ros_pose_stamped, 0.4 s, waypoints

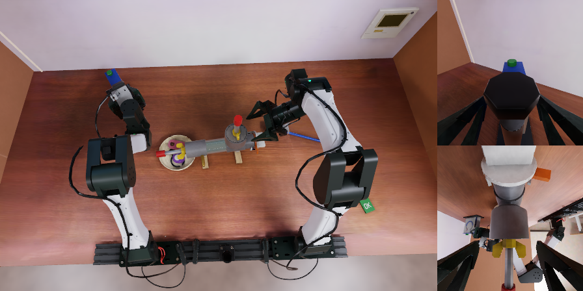R 362 -98 183, -9 76 -65, -99 -12 0, 76. L 561 366 118, 85 51 -12, 51 -86 1, 70. Camera 37 15 903, 35 0 -94, -4 -100 -1
right_pose: {position: {x: 0.3615, y: -0.0977, z: 0.1826}, orientation: {x: -0.678, y: 0.603, z: 0.313, w: 0.281}}
right_gripper: {position: 0.0758}
left_pose: {position: {x: 0.5606, y: 0.3663, z: 0.1176}, orientation: {x: -0.722, y: -0.203, z: -0.638, w: 0.173}}
left_gripper: {position: 0.0699}

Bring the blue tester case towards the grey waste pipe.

right_pose: {position: {x: 0.3615, y: -0.0977, z: 0.1825}, orientation: {x: -0.679, y: 0.603, z: 0.313, w: 0.280}}
right_gripper: {position: 0.0761}
left_pose: {position: {x: 0.5721, y: 0.3699, z: 0.1120}, orientation: {x: -0.729, y: -0.198, z: -0.633, w: 0.172}}
left_gripper: {position: 0.0702}
